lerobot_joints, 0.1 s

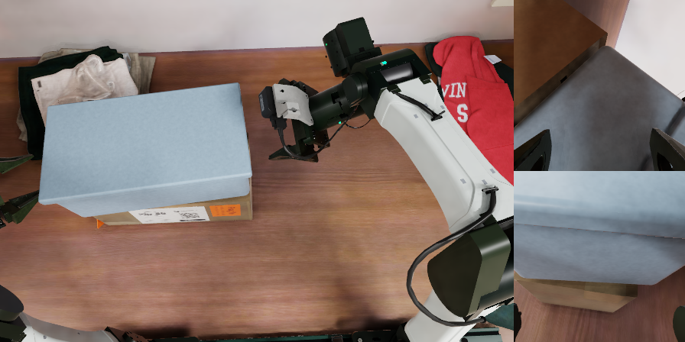R joints 17 110 102 -63 -48 -74, 366 -6 245, -1 78 -62, 99 11 12, 85. L joints 51 110 91 -87 61 -16, 311 412 228, 62 -63 -46, 66 11 74, 65. Camera 71 20 798, 38 1 -93, -4 -100 -2
{"right_j1.pos": 16.7, "right_j2.pos": 109.5, "right_j3.pos": 101.7, "right_j4.pos": -63.0, "right_j5.pos": -48.0, "right_j6.pos": -74.1, "right_grip.pos": 100, "left_j1.pos": 51.5, "left_j2.pos": 109.8, "left_j3.pos": 91.4, "left_j4.pos": -87.0, "left_j5.pos": 61.3, "left_j6.pos": -15.8, "left_grip.pos": 76}

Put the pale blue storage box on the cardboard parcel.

{"right_j1.pos": 16.4, "right_j2.pos": 107.6, "right_j3.pos": 99.8, "right_j4.pos": -62.8, "right_j5.pos": -47.7, "right_j6.pos": -73.5, "right_grip.pos": 100, "left_j1.pos": 51.9, "left_j2.pos": 109.3, "left_j3.pos": 92.7, "left_j4.pos": -86.5, "left_j5.pos": 60.6, "left_j6.pos": -15.2, "left_grip.pos": 76}
